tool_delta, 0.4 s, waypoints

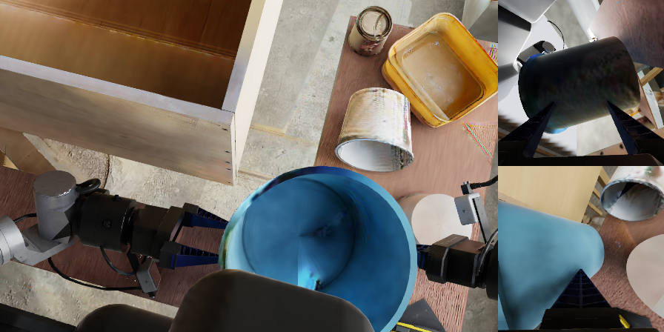R 228 920 79, -78 55 32, 62 74 25, 0. L -38 919 84, 98 2 -22, 11 82 56, 103. Camera 1083, 0 97 22, 100 0 0

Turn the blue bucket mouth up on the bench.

R469501524502500500500 L533511494505497474500
